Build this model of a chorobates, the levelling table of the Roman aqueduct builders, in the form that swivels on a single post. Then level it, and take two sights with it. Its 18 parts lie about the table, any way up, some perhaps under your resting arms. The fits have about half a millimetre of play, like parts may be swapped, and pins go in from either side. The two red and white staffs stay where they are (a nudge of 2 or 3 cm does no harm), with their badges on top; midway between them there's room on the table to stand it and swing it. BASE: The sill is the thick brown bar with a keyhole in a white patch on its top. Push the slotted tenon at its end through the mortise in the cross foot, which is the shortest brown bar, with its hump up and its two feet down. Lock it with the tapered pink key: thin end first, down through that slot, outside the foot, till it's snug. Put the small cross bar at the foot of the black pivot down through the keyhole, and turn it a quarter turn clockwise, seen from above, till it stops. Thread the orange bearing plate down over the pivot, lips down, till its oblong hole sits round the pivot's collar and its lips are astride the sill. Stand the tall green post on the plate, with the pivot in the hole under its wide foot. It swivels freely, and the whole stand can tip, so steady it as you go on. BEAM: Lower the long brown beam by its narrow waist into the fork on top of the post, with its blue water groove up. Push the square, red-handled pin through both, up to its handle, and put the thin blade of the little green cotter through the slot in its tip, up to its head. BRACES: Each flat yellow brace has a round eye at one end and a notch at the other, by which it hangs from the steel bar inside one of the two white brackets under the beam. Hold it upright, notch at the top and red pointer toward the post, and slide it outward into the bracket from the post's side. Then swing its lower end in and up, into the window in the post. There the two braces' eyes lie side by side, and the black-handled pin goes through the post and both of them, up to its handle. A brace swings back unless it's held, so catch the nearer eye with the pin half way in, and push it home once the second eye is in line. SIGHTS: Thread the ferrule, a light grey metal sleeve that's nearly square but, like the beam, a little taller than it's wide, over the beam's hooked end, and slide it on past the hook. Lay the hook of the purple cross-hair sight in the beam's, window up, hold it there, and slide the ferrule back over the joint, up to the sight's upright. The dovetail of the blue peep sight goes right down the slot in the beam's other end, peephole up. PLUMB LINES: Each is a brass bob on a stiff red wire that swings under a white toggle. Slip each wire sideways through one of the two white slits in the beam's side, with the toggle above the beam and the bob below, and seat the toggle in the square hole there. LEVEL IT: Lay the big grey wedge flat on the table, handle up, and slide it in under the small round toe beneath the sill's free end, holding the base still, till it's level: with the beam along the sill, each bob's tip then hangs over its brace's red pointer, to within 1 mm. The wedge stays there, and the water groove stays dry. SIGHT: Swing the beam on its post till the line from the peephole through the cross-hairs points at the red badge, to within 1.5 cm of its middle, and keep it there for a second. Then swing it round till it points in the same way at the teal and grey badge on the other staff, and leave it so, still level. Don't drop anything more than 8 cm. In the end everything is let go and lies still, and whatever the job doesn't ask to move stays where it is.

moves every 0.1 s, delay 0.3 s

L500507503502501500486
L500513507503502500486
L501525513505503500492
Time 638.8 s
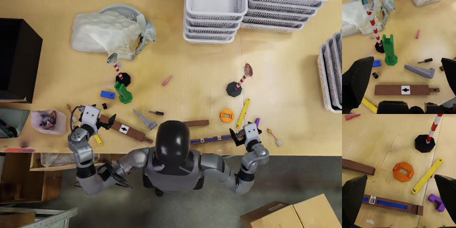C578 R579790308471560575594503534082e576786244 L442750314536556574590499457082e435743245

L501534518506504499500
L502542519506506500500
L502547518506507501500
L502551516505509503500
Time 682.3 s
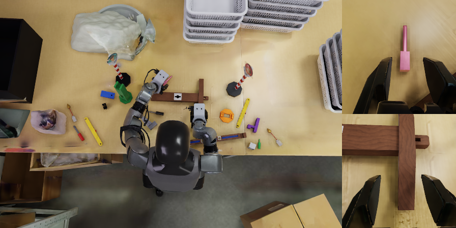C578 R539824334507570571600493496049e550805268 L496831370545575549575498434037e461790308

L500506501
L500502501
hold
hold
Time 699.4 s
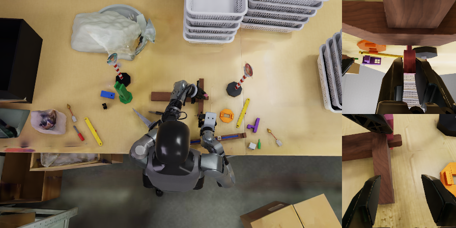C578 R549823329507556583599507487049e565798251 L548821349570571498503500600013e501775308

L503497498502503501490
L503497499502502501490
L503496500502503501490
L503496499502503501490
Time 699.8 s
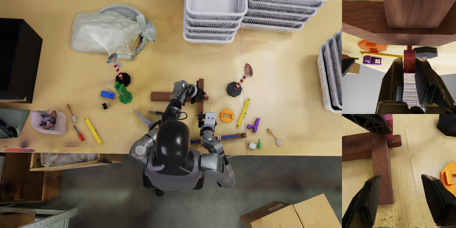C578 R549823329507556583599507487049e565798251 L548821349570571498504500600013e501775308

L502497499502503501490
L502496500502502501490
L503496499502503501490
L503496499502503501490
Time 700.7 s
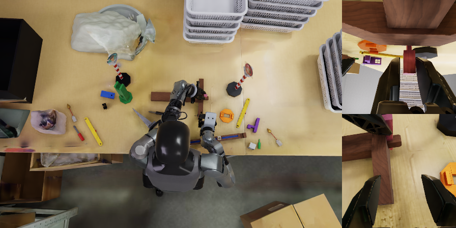C578 R549823329507556583599507487049e565798251 L547821349570571498503500600026e501775308

L504498497501503501500
L503498498
L503497499
L503497499
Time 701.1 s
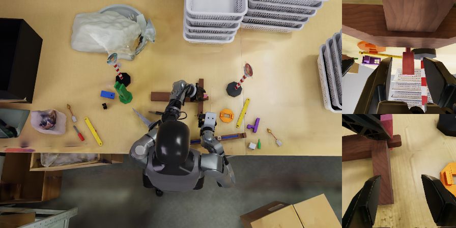C578 R549823329507556583599507487049e565798251 L547822349570571498502501600037e500776308

L503498499
L503497499
L503497499502502501500
L503498499
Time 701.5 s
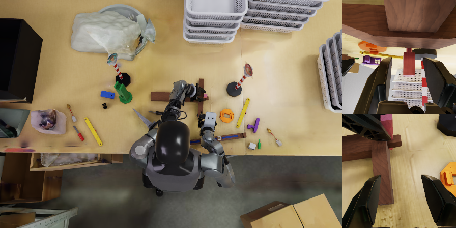C578 R549823329507556583599507487049e565798251 L547822349570571497503501600037e500776308

L503497499502502501500
L503497499502503500500
L503497499502502501500
L504497499502503500500
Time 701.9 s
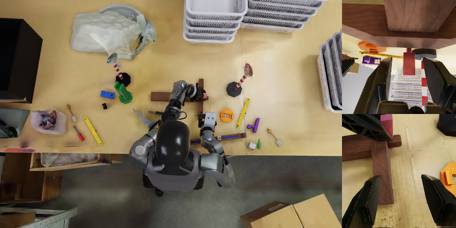C578 R549823329507556583599507487049e565798251 L547822349570571497502501600037e500776308

L503498499502502501500
L503497499502503501500
L503498499502502501500
L503497499502502501500
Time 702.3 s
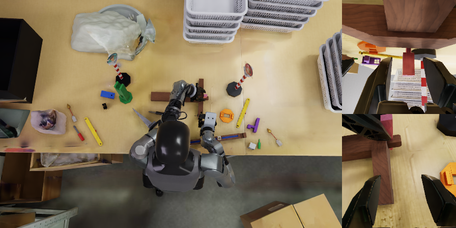C578 R549823329507556583599507487049e565798251 L547822349570571498502501600037e501776308

L502497499502502501500
L503497499502502501500
L503497499502503500500
L503497499502503500500
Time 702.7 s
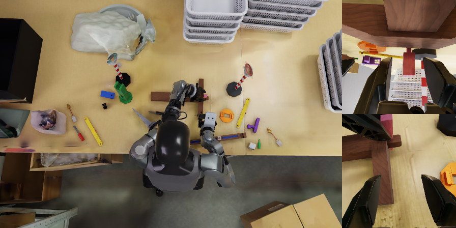C578 R549823329507556583599507487049e565798251 L547822349570571498502501600037e500776308

L503497499502503500500
L504498498502503501500
L504498498502503501500
L503498498502503501500
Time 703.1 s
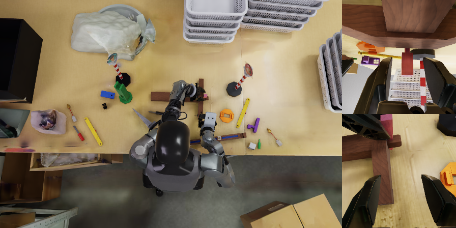C578 R549823329507556583599507487049e565798251 L546822349570571498502501600037e501776308

L503498498501503501500
L503498499502502501500
L504498498502503501500
L503497499502502501500
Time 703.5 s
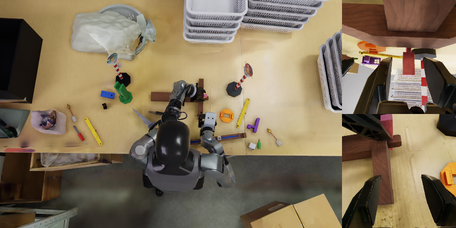C578 R549823329507556583599507487049e565798251 L547822349570571498502501600037e501776308

L503497499502503501500
L502497499502502501500
L503497499502503501500
L502497500502502501500
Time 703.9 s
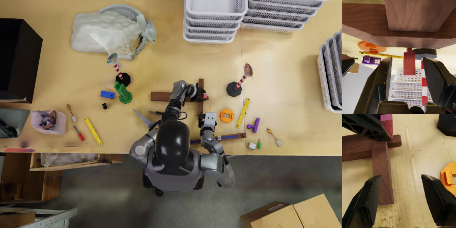C578 R549823329507556583599507487049e565798251 L547822349570571498502501600037e501776308

L504497499502503500500
L503497499502502500500
L504497498502503500500
L503498499502503501500
L504498498502503501500
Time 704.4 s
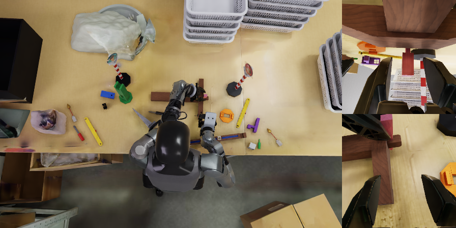C578 R549823329507556583599507487049e565798251 L547822349570571498502501600037e501776308

L503498498501503501500
L503498498
L503498498502503501500
L503498498502502501500
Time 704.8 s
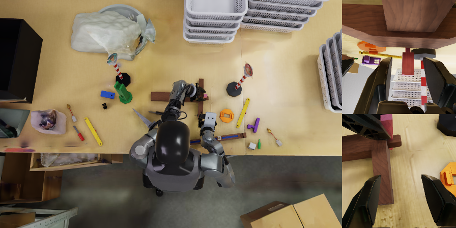C578 R549823329507556583599507487049e565798251 L547822349570571498502501600037e500776308

L504497498502502501500
L503497499502502501500
L503497499502503501500
L503497499502503500500
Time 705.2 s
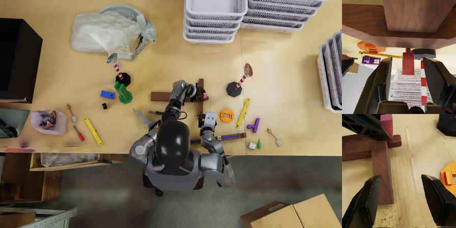C578 R549823329507556583599507487049e565798251 L547822349570571498502501600037e500776308

L503497499502503500500
L503497499502503501500
L503498499502503501500
L500491499502503501523
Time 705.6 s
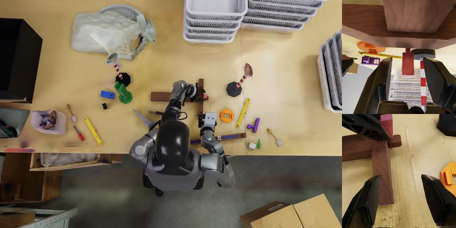C578 R549823329507556583599507487049e565798251 L547822349570571498502501600037e501776308

L497484499502502501523
L492474501502502501512
L489469503
L484472505502498501500
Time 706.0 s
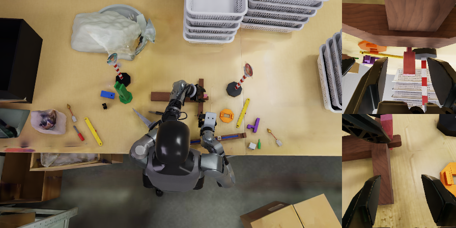C578 R549823329507556583599507487049e565798251 L547821348570571497503501600053e501775307

L480479507502495502500
L469481511502490504500
L463479513502489505500
L463479512502488505500
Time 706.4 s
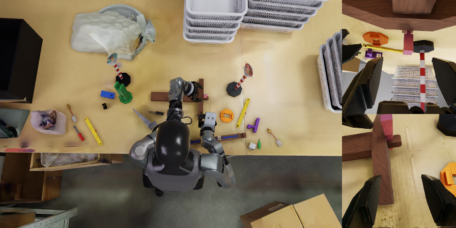C578 R549823329507556583599507487049e565798251 L542813349569572498501502600059e506772304

L465481510501489505500
L467487505500490505500
L468490504499490505500
L470491502499491505500
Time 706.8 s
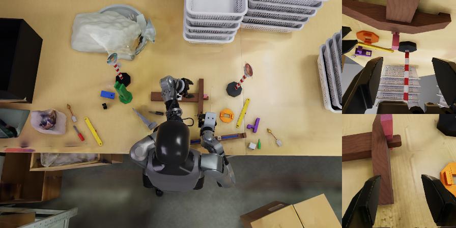C578 R549823329507556583599507487049e565798251 L530807353567574508485502599059e507769303

L470488504500491505500
L470487503501491505500
L469487503501490505500
L462485502501487506500
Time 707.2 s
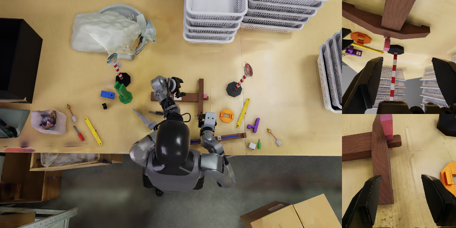C578 R549823329507556583599507487049e565798251 L519803354562577515472505596059e508762304

L454483501500484507500
L442481497499479507500
L435481493498476508500
L431484488497473508500
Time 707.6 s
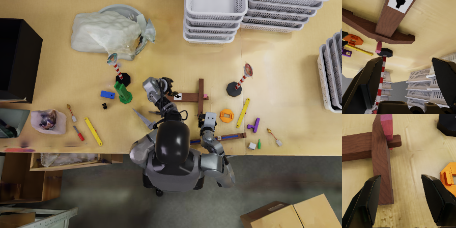C578 R549823329507556583599507487049e565798251 L507800353556580522457505590059e507756305

L431485485497473509500
L430488482498472509500
L430491481497472509500e477481510
L430497480497472509500e472482512
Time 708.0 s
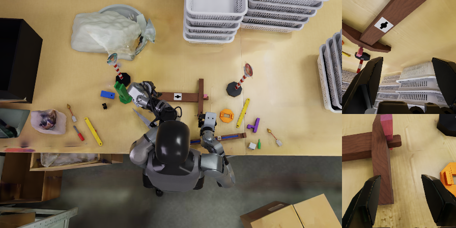C578 R549823329507556583599507487049e565798251 L485796349542585532431507572059e503749308

L431502479495473509500
L433511481493475509500
L430514485494474509500
L435518493495477508500e460506513
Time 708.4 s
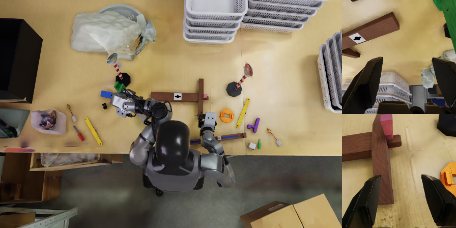C578 R549823329507556583599507487049e565798251 L462796341523590537409506542059e494744312

L439520499495480508500e460508510
L448522505495486506500
L453522509495491506500
L463516514498497505500
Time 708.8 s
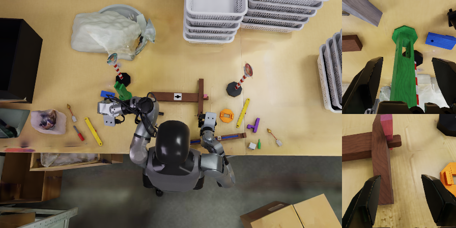C578 R549823329507556583599507487049e565798251 L439804333507594532401504509059e481748317

L469512515500501504500
L477507516502504503500
L480504513502504503500
L485501512501504503500
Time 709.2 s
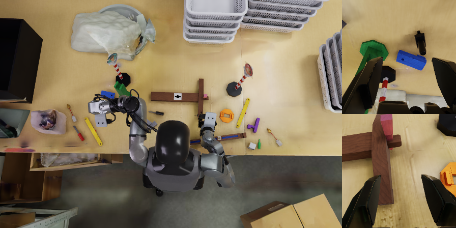C578 R549823329507556583599507487049e565798251 L426815333501597524400502497059e469753319

L486500510501503503500
L488497508501502503500
L490496507501502503500
L492495506501502504500
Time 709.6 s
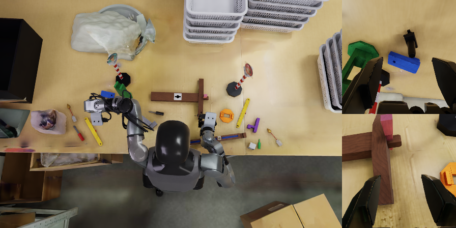C578 R549823329507556583599507487049e565798251 L421819335503597524400503499059e463757319

L493494505501501504500
L493494504501501504500
L494494504501501504500
L494494504501502504500
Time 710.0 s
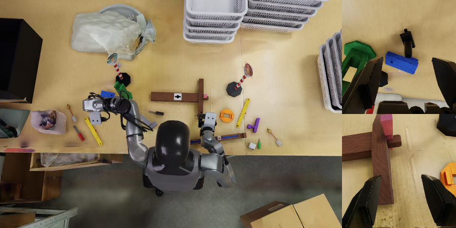C578 R549823329507556583599507487049e565798251 L420820336503597524400503500059e461758318

L494493504501502504500
L494493504501502503500
L494493504501501503500
L493493504501501504500
L493494504501501504500
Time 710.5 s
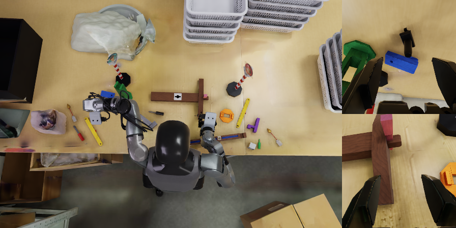C578 R549823329507556583599507487049e565798251 L420820336503597525400503500059e461758318

L493494504501501504500
L494493504501501503500
L494493503501501503500
L494501505501502505476
L493508508501504506476
L493512509501504506487
L494511511502504505500
L494507510502503505500
